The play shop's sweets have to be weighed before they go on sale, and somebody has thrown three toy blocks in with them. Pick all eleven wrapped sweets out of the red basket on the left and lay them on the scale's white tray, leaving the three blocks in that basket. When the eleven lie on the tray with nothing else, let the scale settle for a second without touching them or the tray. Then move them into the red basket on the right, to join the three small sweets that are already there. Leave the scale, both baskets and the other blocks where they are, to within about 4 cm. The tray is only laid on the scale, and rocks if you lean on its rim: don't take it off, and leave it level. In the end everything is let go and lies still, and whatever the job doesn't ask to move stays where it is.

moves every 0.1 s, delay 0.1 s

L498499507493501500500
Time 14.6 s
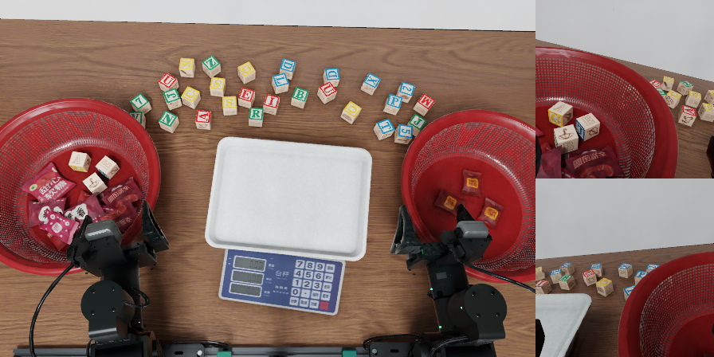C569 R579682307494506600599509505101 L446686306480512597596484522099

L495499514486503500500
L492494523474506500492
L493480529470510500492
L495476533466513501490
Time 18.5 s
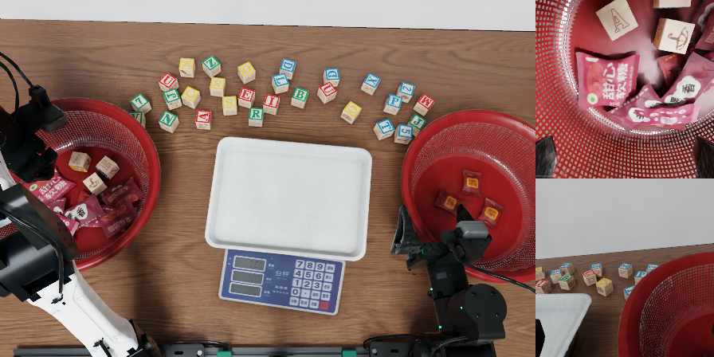C569 R579682307494506600599509505101 L404694328501600498579498438082

L495501500502503500500
L495501500
L495501500
L496501499
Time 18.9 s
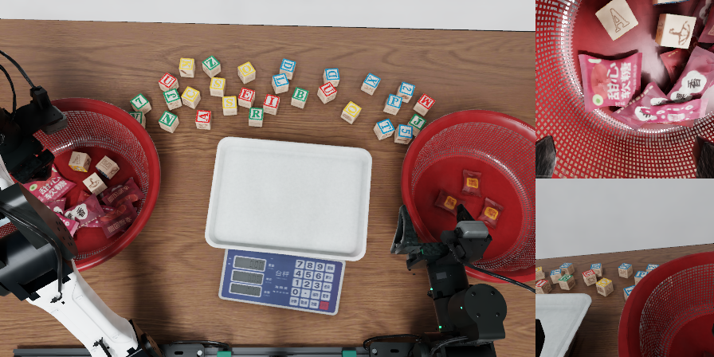C569 R579682307494506600599509505101 L403694329501600499575499434082

L497501499
hold
hold
L502501499
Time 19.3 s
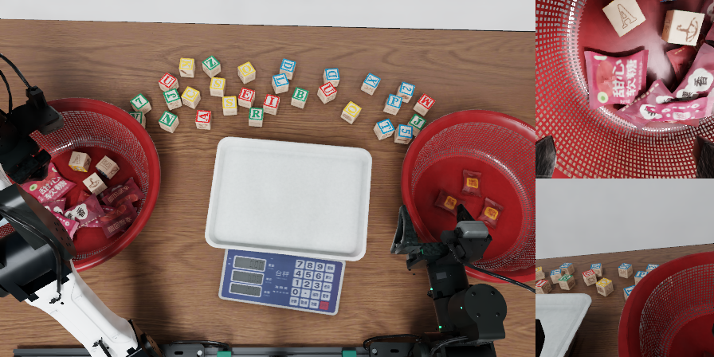C569 R579682307494506600599509505101 L402694329500600500576500435082

L502501499
L502500499
L502499500
hold
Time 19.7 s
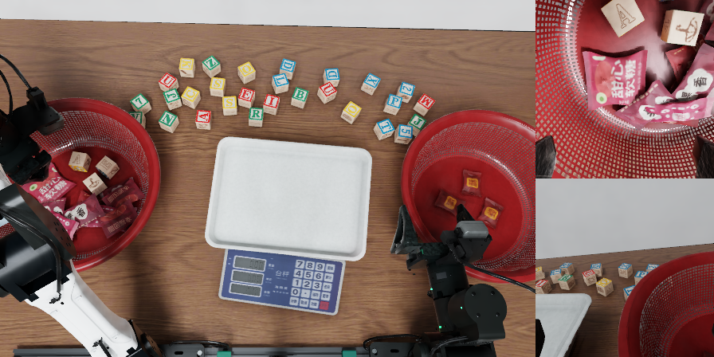C569 R579682307494506600599509505101 L402694329500600500576499435082

L501498500
hold
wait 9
L500505501500500500505
L501512502500500500505
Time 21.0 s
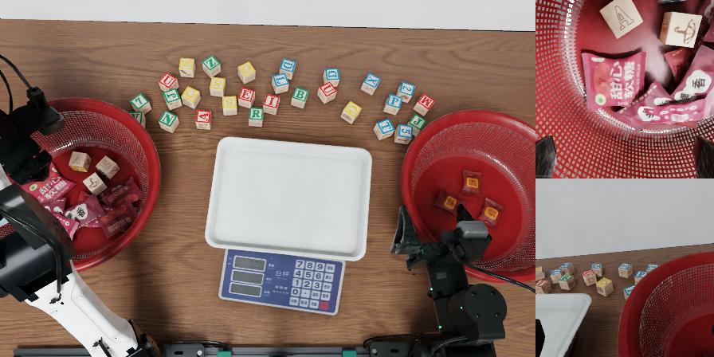C569 R579682307494506600599509505101 L402695329501600500576499435083

L501531506
L503546508499499500500
L506555507
L507560505497498499500
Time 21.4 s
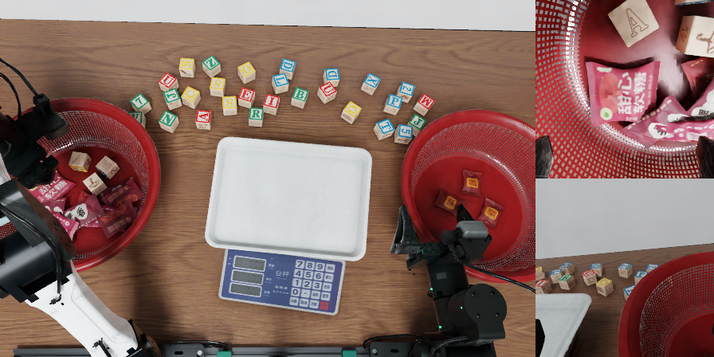C569 R579682307494506600599509505101 L401704331499600503576503435086

L508557502496499498500
L508555500494499497500
L507543498494500497500
L507534499495500498500
